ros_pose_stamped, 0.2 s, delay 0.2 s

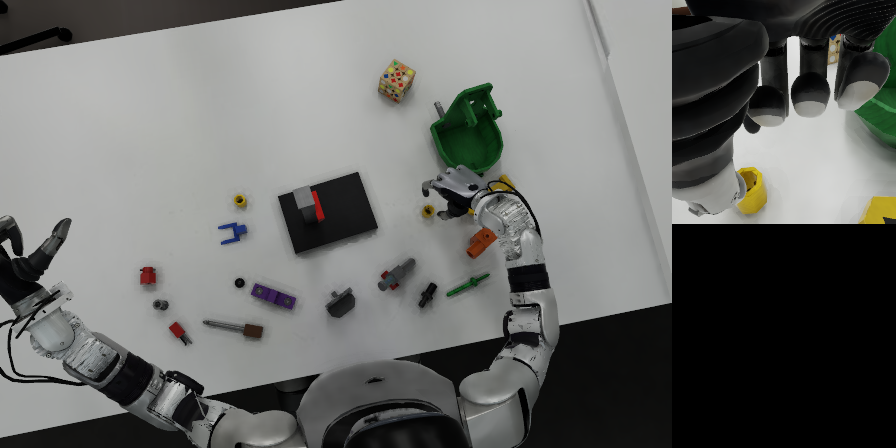R 342 -194 48, -10 25 -96, -94 -35 1, 37, tips -9 -74 134, -11 -124 133, 2 -77 89, 16 -82 84, 33 -86 75. L 340 383 362, 80 -58 15, 45 75 48, 88, tips -15 47 136, -17 152 126, 3 80 84, 18 83 80, 32 84 73. Camera 136 38 864, 24 -4 -97, -17 -99 0
right_pose: {position: {x: 0.3415, y: -0.1945, z: 0.0481}, orientation: {x: -0.815, y: 0.564, z: 0.112, w: 0.074}}
right_gripper: {position: 0.0375}
right_thumb: {thumb_x: -0.0094, thumb_y: -0.0741, thumb_z: 0.1341}
right_index: {index_x: -0.0105, index_y: -0.1243, index_z: 0.1334}
right_middle: {middle_x: 0.0023, middle_y: -0.0774, middle_z: 0.0890}
right_ring: {ring_x: 0.0161, ring_y: -0.0816, ring_z: 0.0837}
right_little: {little_x: 0.0329, little_y: -0.0865, little_z: 0.0749}
left_pose: {position: {x: 0.3400, y: 0.3829, z: 0.3616}, orientation: {x: 0.348, y: 0.552, z: -0.044, w: 0.757}}
left_gripper: {position: 0.0880}
left_thumb: {thumb_x: -0.0147, thumb_y: 0.0468, thumb_z: 0.1363}
left_index: {index_x: -0.0171, index_y: 0.1523, index_z: 0.1262}
left_middle: {middle_x: 0.0034, middle_y: 0.0796, middle_z: 0.0839}
left_ring: {ring_x: 0.0178, ring_y: 0.0830, ring_z: 0.0801}
left_little: {little_x: 0.0320, little_y: 0.0838, little_z: 0.0734}

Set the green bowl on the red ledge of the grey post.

right_pose: {position: {x: 0.3386, y: -0.1894, z: 0.0172}, orientation: {x: -0.827, y: 0.547, z: 0.114, w: 0.067}}
right_gripper: {position: 0.0350}
right_thumb: {thumb_x: -0.0097, thumb_y: -0.0734, thumb_z: 0.1343}
right_index: {index_x: -0.0106, index_y: -0.1244, index_z: 0.1334}
left_pose: {position: {x: 0.3402, y: 0.3829, z: 0.3616}, orientation: {x: 0.348, y: 0.552, z: -0.044, w: 0.757}}
